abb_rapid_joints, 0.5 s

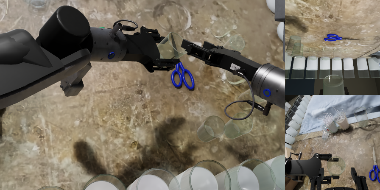R joints 5 110 -32 -118 126 5 7, 449 -295 259, 72 44 -54, 15 -85 -50, 61. L joints -77 4 97 -64 106 -18 19, 473 -249 202, 15 -85 -50, 98 19 -3, 46. Camera 142 2 864, 33 -25 -91, -17 -96 21
T_ROB_R: MoveAbsJ [4.7,109.6,-31.7,-117.9,125.6,4.8,7.5], vmax, fine, tool0;
T_ROB_R: g_MoveTo 60.8;
T_ROB_L: MoveAbsJ [-77.3,4.4,96.6,-63.7,106.4,-17.7,18.6], vmax, fine, tool0;
T_ROB_L: g_MoveTo 46.4;

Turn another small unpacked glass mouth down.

T_ROB_R: MoveAbsJ [7.9,108.3,-34.0,-118.1,124.7,6.3,6.7], vmax, fine, tool0;
T_ROB_R: g_MoveTo 61.2;
T_ROB_L: MoveAbsJ [-60.8,3.2,71.0,-62.3,59.4,-36.7,-17.0], vmax, fine, tool0;
T_ROB_L: g_MoveTo 0.7;
